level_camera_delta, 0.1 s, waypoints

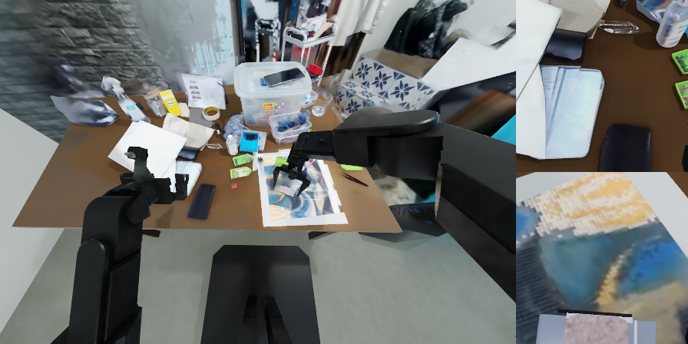R 119 577 251, -29 69 -66, -92 -1 39, 98. L -254 388 206, 1 64 77, 100 1 -1, 99. Base. Camera 591, 0 87 50, 100 0 0

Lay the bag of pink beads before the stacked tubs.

R502504503502500499492 L500500500499500499500 B500500500
